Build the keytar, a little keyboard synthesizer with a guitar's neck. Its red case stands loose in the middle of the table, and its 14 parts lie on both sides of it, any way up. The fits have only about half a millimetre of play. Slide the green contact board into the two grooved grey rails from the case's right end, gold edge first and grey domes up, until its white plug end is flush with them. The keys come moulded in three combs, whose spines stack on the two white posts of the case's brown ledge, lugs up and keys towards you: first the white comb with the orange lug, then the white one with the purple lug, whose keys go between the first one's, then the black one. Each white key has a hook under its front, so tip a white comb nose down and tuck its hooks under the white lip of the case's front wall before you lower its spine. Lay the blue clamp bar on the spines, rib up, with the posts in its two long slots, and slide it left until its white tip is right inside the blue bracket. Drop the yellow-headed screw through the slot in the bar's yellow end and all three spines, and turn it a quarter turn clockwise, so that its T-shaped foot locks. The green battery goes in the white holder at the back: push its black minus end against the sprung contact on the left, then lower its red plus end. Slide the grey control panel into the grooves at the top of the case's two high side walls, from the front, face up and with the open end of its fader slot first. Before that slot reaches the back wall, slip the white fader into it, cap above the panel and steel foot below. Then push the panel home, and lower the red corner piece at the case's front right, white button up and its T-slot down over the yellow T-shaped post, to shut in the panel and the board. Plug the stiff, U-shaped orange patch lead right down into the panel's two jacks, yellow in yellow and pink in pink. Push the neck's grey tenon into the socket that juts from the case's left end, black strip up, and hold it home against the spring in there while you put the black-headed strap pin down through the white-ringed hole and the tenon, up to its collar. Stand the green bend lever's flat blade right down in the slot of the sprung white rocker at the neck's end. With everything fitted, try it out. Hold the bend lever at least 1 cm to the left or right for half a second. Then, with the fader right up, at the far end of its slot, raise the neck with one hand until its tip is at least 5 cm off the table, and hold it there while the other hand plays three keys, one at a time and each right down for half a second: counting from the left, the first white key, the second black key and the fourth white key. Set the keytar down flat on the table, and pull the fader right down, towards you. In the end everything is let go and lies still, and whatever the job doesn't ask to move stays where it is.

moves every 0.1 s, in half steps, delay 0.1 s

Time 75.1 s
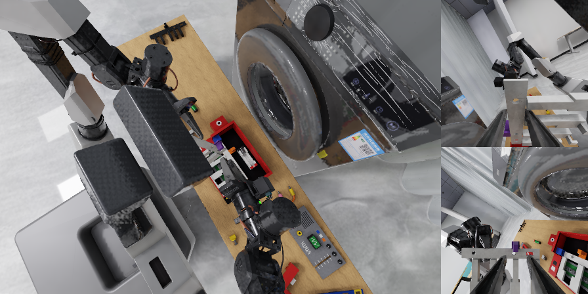C577 R502634274462529588557582497024 L486626282563516424428548451020

L498496496
L499496497
L501496496
L499496497
L499496497
hold
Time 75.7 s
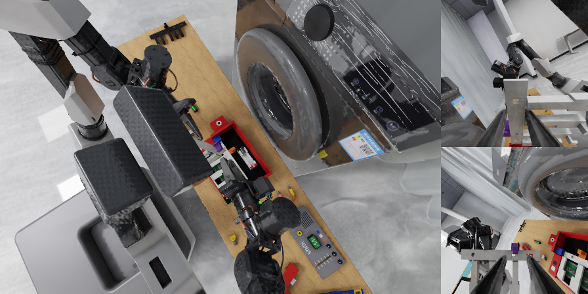C577 R502634274462529588557582497024 L486626282562516423428549451020

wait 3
R490504515
R485508526499500502500
R481512528
R486510525
R490506520
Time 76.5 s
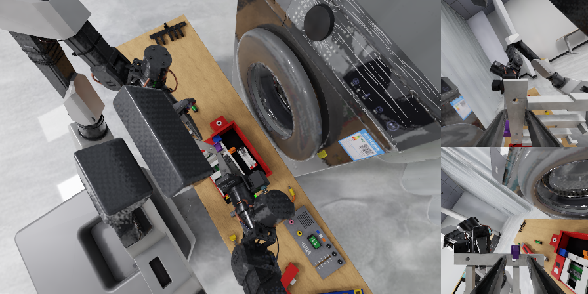C577 R500635278462530587556583496024 L486626282562516423428549451020

R492504516
R495504516
R495504516
R496504514
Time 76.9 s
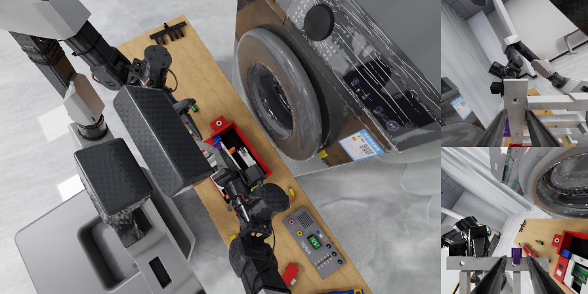C577 R498636281461530587556583496024 L486626282562516423427548451020

R495504511
R497504512
R499502509499500502496
R499500504
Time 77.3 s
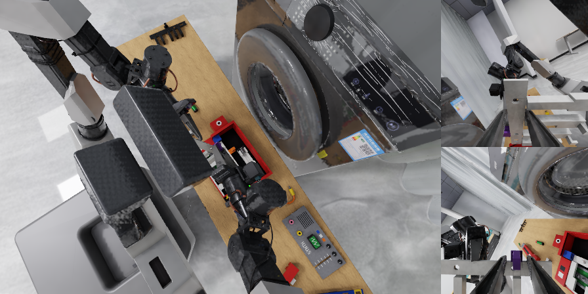C577 R497636282461530587556583496023 L486626282562516423427548451020

hold
hold
hold
hold
R502500501500500500480
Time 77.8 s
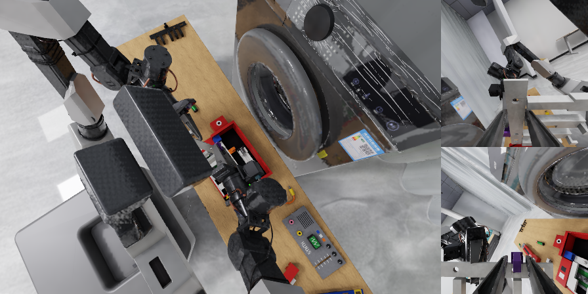C577 R498636283461529587555583496021 L486626282562516423427548451020

R500500500500500500480
R500500500500500500492
R500500500500500500492
R500500500500500500492
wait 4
L500500500500500500514
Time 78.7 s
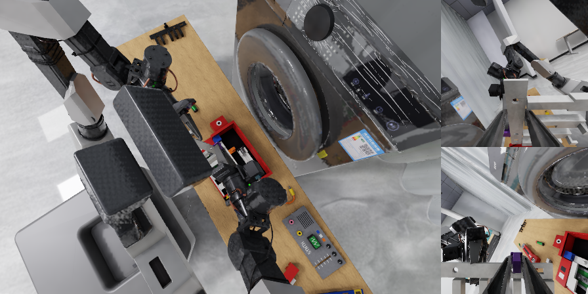C577 R498636283462530587555583496009 L486626282562516423428549451020

L500500500500500500514
L500500500500500500511
hold
hold
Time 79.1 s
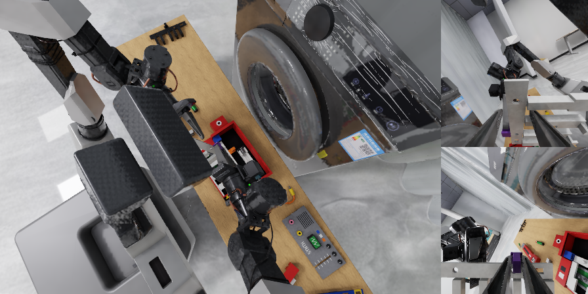C577 R498636283461530587555583496009 L486626282562516423428549451033

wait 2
L488498514
L479496525
L479494532
L489498521
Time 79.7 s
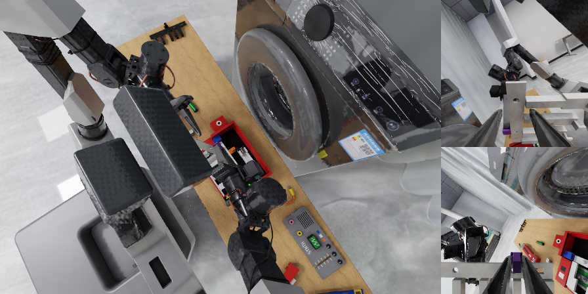C577 R498636283461530587555583496009 L483624285562515423427549451033

L491500518
L487500516
L488500518
L489500517
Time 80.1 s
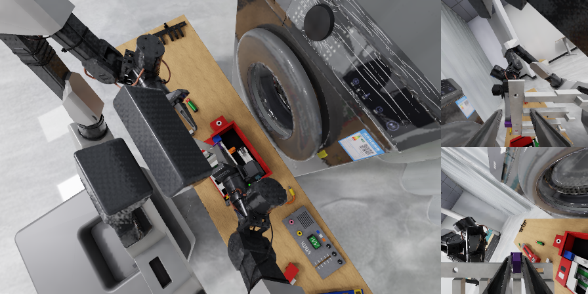C577 R498636283461530587555583496009 L481624287562515423427549451033

L490500515
L490500515
L490500515
L493502510
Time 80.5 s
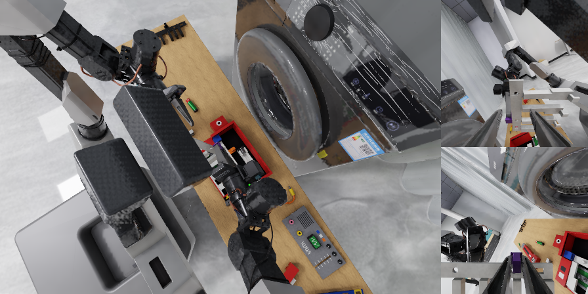C577 R498636283461530587555583496009 L480623289562515423427549451033

L497502505
L499504502
hold
hold
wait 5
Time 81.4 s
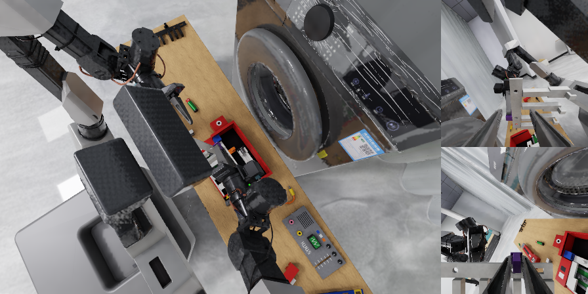C577 R498636283461530587555583496009 L479624290562515423428549451033

R512522500484504495492 L485506526500492507500
R522544500469508492492 L471510552499484516500
R518526502480506494492 L477506542500486512500
R517528504480506494492 L490512534500482514500
R525542502471510490492 L494526532498476525500
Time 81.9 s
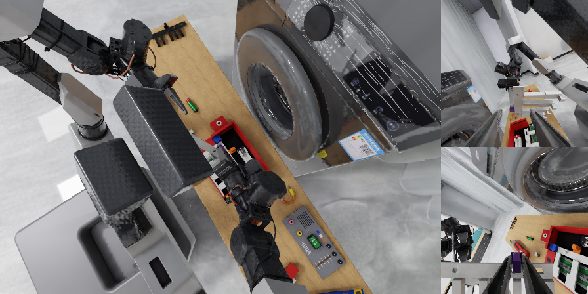C577 R500643283466545583558579481009 L476626297567520428428543445033

R528552501464510489492 L492530538497470529500
R527552503463510490492 L489528538499472528500
R527552503462510489492 L489528538499472528500
R527552503462510489492 L491528539499470528500
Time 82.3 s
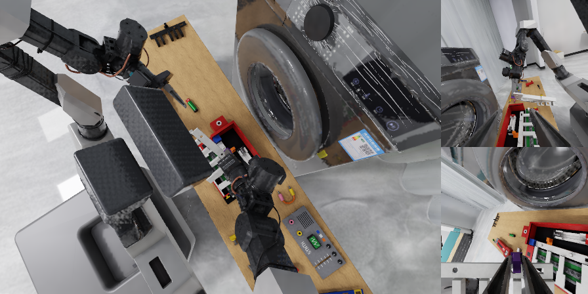C577 R506653282477566571561567458009 L474632304573533441432527431033

R524552504463508490492 L489528538499472528500
R524554504463508490492 L490528537499472528500
R524556504463510490492 L493526541499472528500
R524556504463510490492 L492526538497472527500
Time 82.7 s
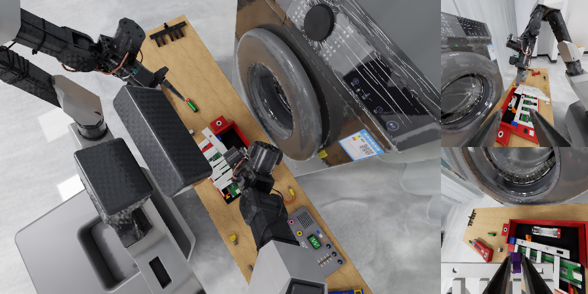C577 R511663282487584552562548438009 L472639312575548455443513419033

R522556503461510491492 L493528541499470528500
R523558501461510491492 L492528538499472528500
R522558503463508490492 L492528538499472528500
R523560501462508489492 L492530538499472528500
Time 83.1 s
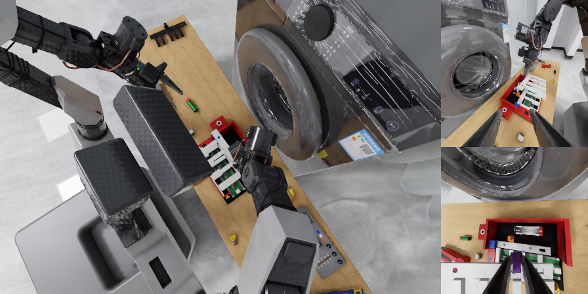C577 R516673282497596529559525423009 L470644319572562470460502408033

R523568501463510490492 L492530538497472529500
R523578501467508493492 L492530538497472529500
R513556499479504496492 L496518524498484518500
R506528499491502499492 L496518524498484518500
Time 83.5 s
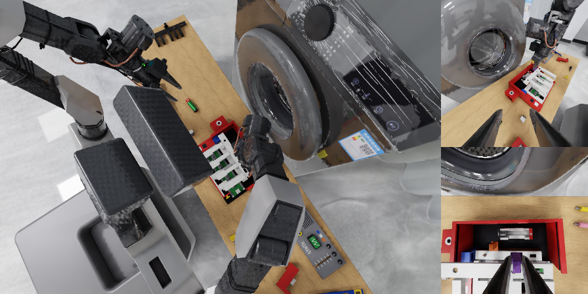C577 R521685282504600507555503417009 L468650326564575482478495403033

R503504499 L493524533499476523500
R504496501 L492530538499472528500
R503498499 L490532537496472528500
L492532538497472529500
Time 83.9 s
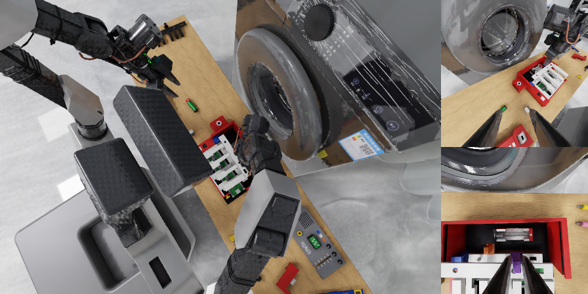C577 R521687282505600504555501417009 L466656334551585491498491400033

L491532539497472529500
L493530536497474529500
L489532538496472531500
L492532538497472529500
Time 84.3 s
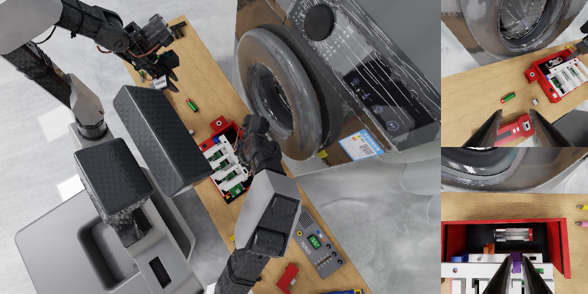C577 R521687282505600504555501417009 L464662341534594498519491402033

L491534539497472529500
L493530533497476527500
L492526531498478525500
L494520524499482521500
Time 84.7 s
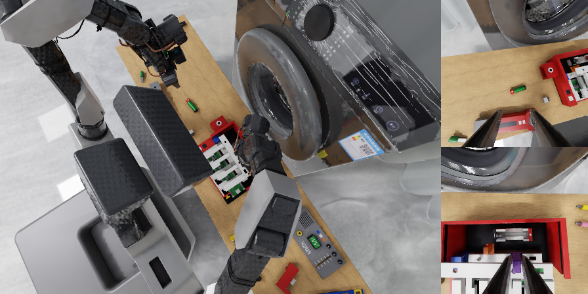C577 R521687282505600504555501416009 L462667347518598501536494407033

L497512515498490511500
L500510512500492507500
L497510512499490509500
L498510513501490510500
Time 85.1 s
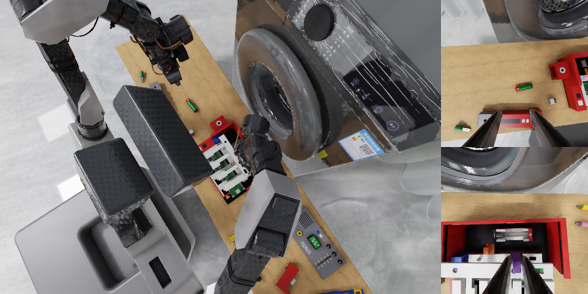C577 R521687282505600504555501416009 L461670350510600501544497410033

L496512514500490512500
L497510512499492509500
L497510512499492509500
L499506509500494507500
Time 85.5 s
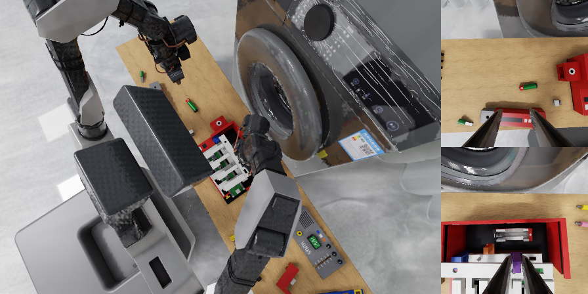C577 R521687282505600504555501416009 L460672352503600501550499413033

L501504506
hold
hold
hold
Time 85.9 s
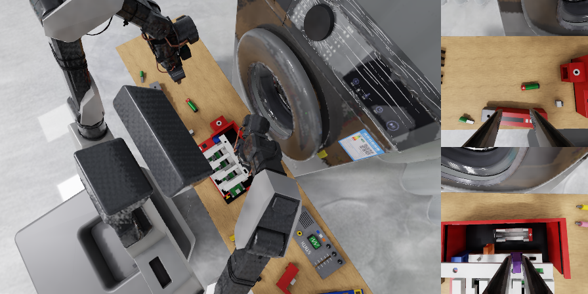C577 R521687282505600504555501416009 L460672353501600501551500414033

R501512496
R500522493500498500492
R498526492
R497524493498496499492
R498520496
